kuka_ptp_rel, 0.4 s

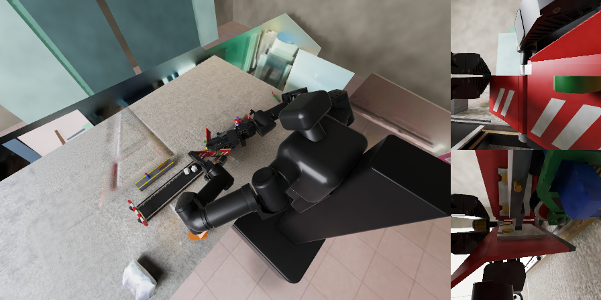R joints -49 -38 80 -114 123 -14 19, 422 153 137, 49 83 -26, -86 51 1, 21. L joints 127 120 80 -127 23 69 69, 485 251 94, 100 9 -1, -1 -1 -100, 3. Camera -38 468 996, 38 -36 -85, -70 -71 -1

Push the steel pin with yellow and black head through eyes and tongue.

R: PTP_REL {A1 0.18, A2 -0.12, A3 0.17, A4 0.04, A5 0.25, A6 0.38, A7 -0.23}
R: GRIP(34.3)
L: PTP_REL {A1 0.21, A2 -0.01, A3 0.05, A4 0.01, A5 -0.12, A6 0.27, A7 0.28}
L: GRIP(16.6)
